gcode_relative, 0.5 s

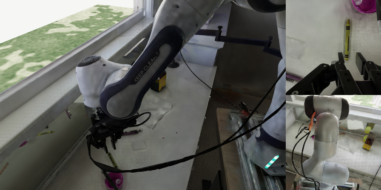R 576 122 59, -9 9 -99, 74 67 -1, 27. Camera 378 511 645, 15 -77 -63, -98 -19 0

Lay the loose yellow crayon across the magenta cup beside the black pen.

G91 G1 X-7.7 Y9.2 Z-22.4 A0.0 B0.0 C-0.5 S26.9
